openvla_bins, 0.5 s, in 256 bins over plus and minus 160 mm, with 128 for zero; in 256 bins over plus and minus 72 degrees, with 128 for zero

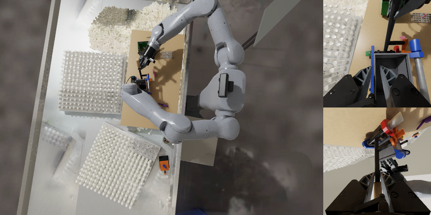R -145 -257 978, -53 84 14, 75 54 -38, 12. L -169 -149 1020, -3 -30 95, 100 -8 1, 19. Camera 1167, 0 -7 -100

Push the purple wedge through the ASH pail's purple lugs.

129 128 129 128 128 128 190 128 128 128 128 128 128 62
